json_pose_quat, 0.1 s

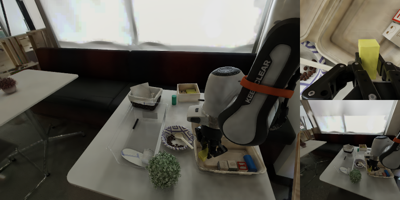R 380 48 60, 2 0 -100, -91 41 -2, 28. Camera 274 464 589, 56 -61 -56, -77 -63 -8
{"arm": {"position": [0.380, 0.048, 0.060], "rotation": [0.009, -0.545, 0.838, -0.003], "gripper": 0.028}}

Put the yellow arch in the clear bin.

{"arm": {"position": [0.407, 0.063, 0.107], "rotation": [0.000, -0.519, 0.855, 0.002], "gripper": 0.000}}
